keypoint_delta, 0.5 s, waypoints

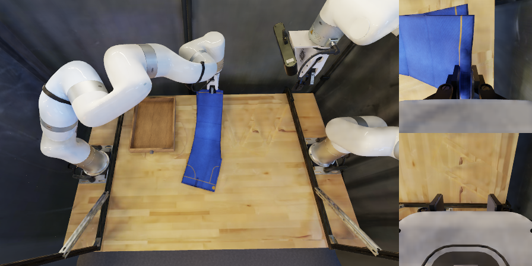R 328 523 454, 0 100 0, -4 0 100, 65. L 58 726 577, 4 99 9, 9 -10 99, 12. Camera 890, -1 90 43, 100 1 0

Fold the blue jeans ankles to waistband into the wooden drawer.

R500501501500499495499499504 L472383476514493516518495540
